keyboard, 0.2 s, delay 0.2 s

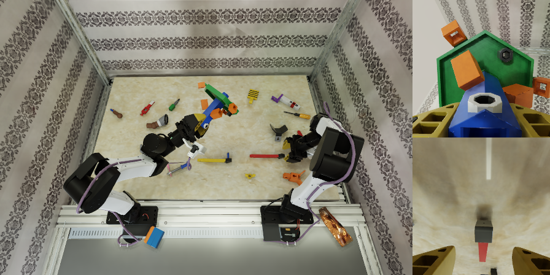R 330 914 427, -44 90 3, -6 0 -100, 48. L -25 648 433, 82 -36 44, 30 93 21, 38. Camera 966, -2 87 49, 100 2 0

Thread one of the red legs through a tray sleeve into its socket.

R> a3 f6 x1 L> x38
